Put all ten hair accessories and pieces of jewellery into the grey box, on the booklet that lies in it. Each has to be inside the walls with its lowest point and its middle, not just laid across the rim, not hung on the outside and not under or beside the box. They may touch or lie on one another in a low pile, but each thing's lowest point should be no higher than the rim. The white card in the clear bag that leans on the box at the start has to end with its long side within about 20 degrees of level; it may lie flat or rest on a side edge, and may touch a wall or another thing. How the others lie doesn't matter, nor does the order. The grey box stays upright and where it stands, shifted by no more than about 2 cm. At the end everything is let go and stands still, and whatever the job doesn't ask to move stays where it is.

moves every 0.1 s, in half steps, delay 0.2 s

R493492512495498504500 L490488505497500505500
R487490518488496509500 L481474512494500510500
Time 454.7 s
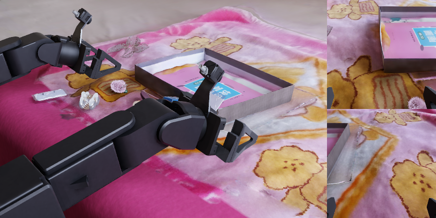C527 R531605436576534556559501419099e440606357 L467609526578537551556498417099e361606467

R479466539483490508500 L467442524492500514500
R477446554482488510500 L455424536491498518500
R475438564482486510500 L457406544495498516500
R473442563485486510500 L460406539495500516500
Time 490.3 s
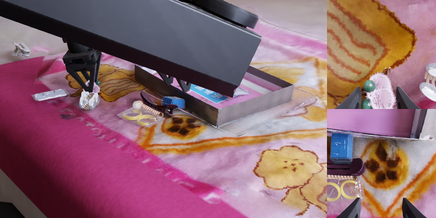C527 R507601470515598514568500427044e518545395 L457621512517598499492500400036e385541543

L508504495500500500495
L508504495500500500495
L508504495500500500495
L508504495500502500495
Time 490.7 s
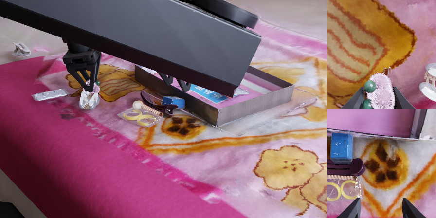C527 R507601470515598514568500427044e518545395 L457621512517598499492500400029e385541543

L508504495500502500495
L508504495500500500495
L507504497500500500495
L508504495500500500495
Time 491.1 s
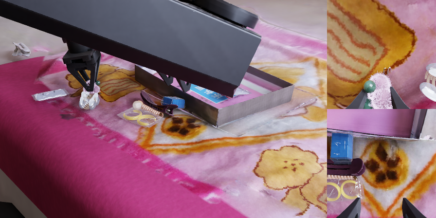C527 R507601470515598514568500427044e518545395 L457621512517598499492500400022e385541543

L508504495499500502495
L508502495499500502495
L508498495500500500508
L508494495
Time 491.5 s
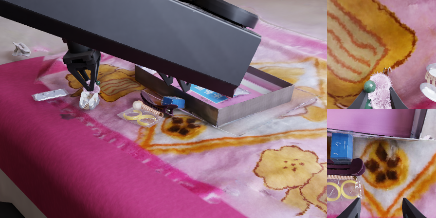C527 R507601470515598514568500427044e518545395 L457621512517598499492500400022e385541543

L508492495
L509488496
L508484495
L509488494
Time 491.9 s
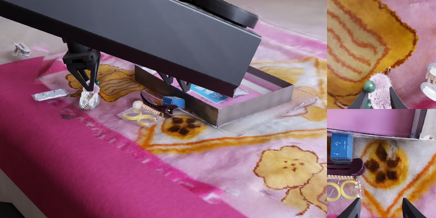C527 R507601470515598514568500427044e518545395 L456621512516599499492500400022e385541543

L512488496
L513490498
L512490500
L512490500
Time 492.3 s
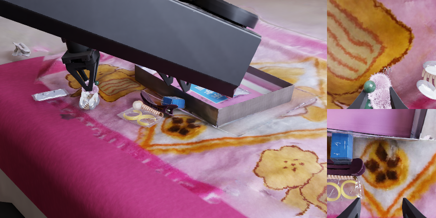C527 R507601470515598514568500427044e518545395 L456621511516599499492500400022e385541543

L512490500
L513490498
L513490498
L509492501
L507494500
L507494500
L507494500
L505496499
L504498498
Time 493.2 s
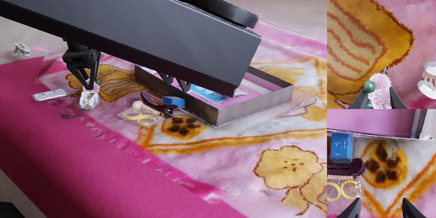C527 R507601470515598514568500427044e518545395 L457620512517599499492501400022e385541543

L504498498
L504500498
L504500498
L504498498
L504498498
L504498498
hold
L504498498
L504482498
L503466499
L512440503
Re504482505 L516426508
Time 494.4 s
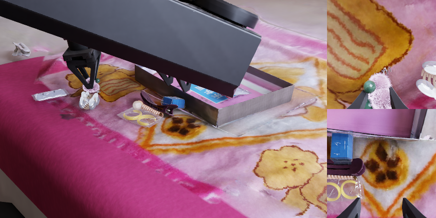C527 R507601470515598514568500427044e518544395 L457618511516599499492500400022e386539544

Re506480506 L516434512
L531452521500496496500
R499506495 L544468527
R497510493 L561470539501494498500
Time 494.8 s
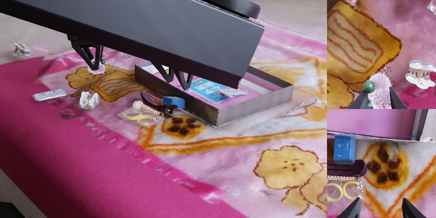C527 R508600471515598515568501427044e519542396 L461606511517599498491499400022e388535545

R497508493 L573482537502492497500
R496506495 L575494538502492497500
R496506495 L570504538500492500500
R498506496e502488504 L574502540501492498500
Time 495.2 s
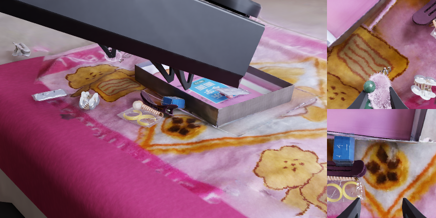C527 R508600471515598515568501427044e519542396 L473602516518598498493500400022e394533544

R498506496e502488504 L575500543501490498500
R500502496 L573500542501490498500
L571512541501492498500
L570522543501492498500
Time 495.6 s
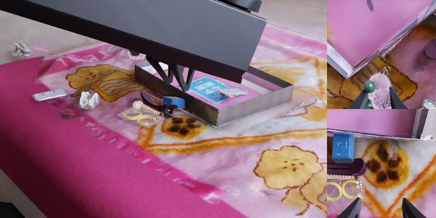C527 R507601470515598515568501427044e519541396 L487602522519598499496499400022e405534541

L561528539500490500500
L543542533500490500500
L530554528500492500500
L511558521
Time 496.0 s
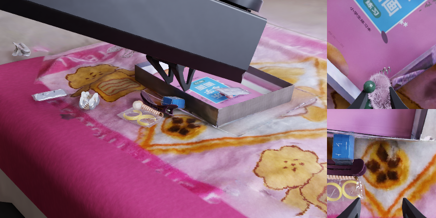C527 R507601470515598514568501427044e519540396 L499606526521598499498499400022e414535537

L497560512e508538486
L490552508e499534490
L492542505
L497528505
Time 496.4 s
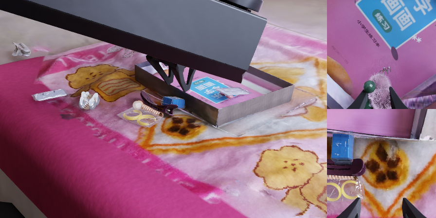C527 R507601470515598514568500427044e519540396 L502614529521598499500499400022e418539534

L497522505
L494520506502500501530
L493518503502500501530
L492514505502498501519
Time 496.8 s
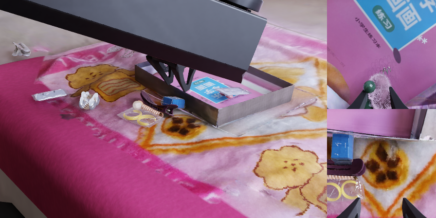C527 R507601470515598514568500427044e519540396 L502616529521598499500499400039e419541533

L493514503
L493496503
L492476502
L479452504503514502511
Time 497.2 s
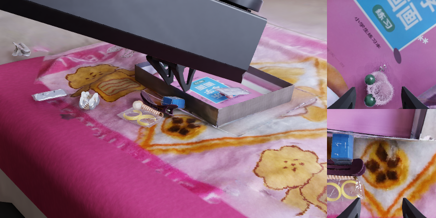C527 R507601470515598514568500427044e519540396 L502616529521598500501499400050e418540533

L464436509504526500511
L469448524505516499507
L457474521508520502500
L446490505506534506500
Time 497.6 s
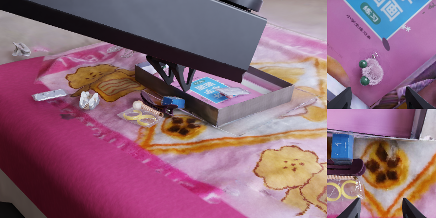C527 R507601470515598514568500427044e519540396 L498606529521598498490501400060e414536536

L434496504508540507500
L435494522510536506500
L439500517510536506500
L440504506509538505500
